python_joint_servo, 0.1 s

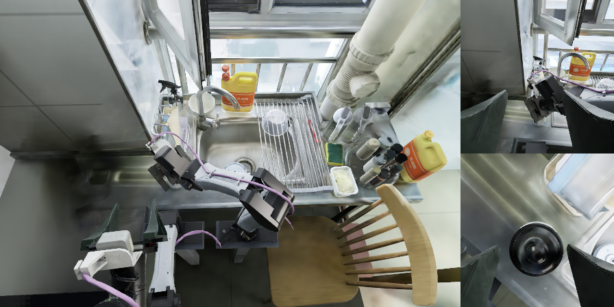R joints 57 77 44 -13 9 10, 203 142 93, 51 49 -71, 70 -72 0, 86. L joints 6 19 107 -78 0 0, -38 131 459, 98 9 18, 10 -100 0, 70. Camera -193 -47 962, 48 -3 -88, -3 -100 2
right.servo_j([1.003, 1.348, 0.768, -0.225, 0.161, 0.169])
right.gripper.move(0.086)
left.servo_j([0.098, 0.326, 1.873, -1.364, 0.000, -0.001])
left.gripper.move(0.070)

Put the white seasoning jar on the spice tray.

right.servo_j([1.002, 1.348, 0.768, -0.224, 0.160, 0.168])
right.gripper.move(0.083)
left.gripper.move(0.071)
